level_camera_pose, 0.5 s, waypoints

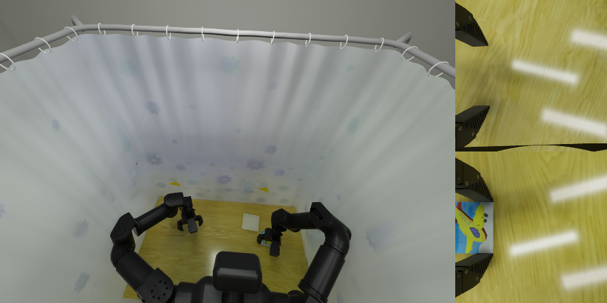R 285 1259 413, 0 100 0, -98 0 21, 86. L -196 1198 489, 0 100 0, -95 0 -30, 97. Camera 1257, 2 72 70, 100 -3 0
R571815353500600500402500521086 L451799372500600500405500470097

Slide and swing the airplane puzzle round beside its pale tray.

R573815363500600500402500519083
